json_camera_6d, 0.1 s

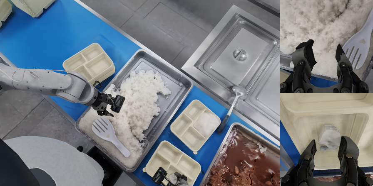R 177 436 787, 1 21 98, 59 -79 16, 49. L -125 82 768, 50 42 76, -36 90 -26, 43. Camera 902, 0 -29 -96
{"right": {"position": [0.177, 0.436, 0.787], "rotation": [-0.804, -0.579, 0.135, 0.594, -0.788, 0.161], "gripper": 0.049}, "left": {"position": [-0.125, 0.082, 0.768], "rotation": [0.790, 0.139, -0.597, -0.356, 0.897, -0.262], "gripper": 0.043}}

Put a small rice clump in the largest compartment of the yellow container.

{"right": {"position": [0.174, 0.437, 0.788], "rotation": [-0.804, -0.581, 0.129, 0.595, -0.786, 0.166], "gripper": 0.050}, "left": {"position": [-0.125, 0.082, 0.768], "rotation": [0.790, 0.139, -0.597, -0.356, 0.897, -0.262], "gripper": 0.044}}
